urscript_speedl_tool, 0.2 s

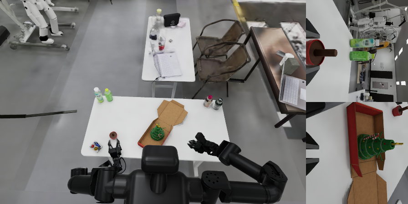R 288 1219 436, -56 71 43, 60 0 80, 15. L -289 1310 489, -28 11 95, 96 0 28, 46. Camera 1376, 1 84 55, 100 -1 0

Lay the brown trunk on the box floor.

speedl(in_tool([0.000, 0.000, 0.000, 0.00, 0.00, 0.00]), a=5) # right
rq_move(217) # right
speedl(in_tool([0.001, 0.010, 0.082, 0.00, 0.00, 0.00]), a=5) # left
rq_move(147) # left
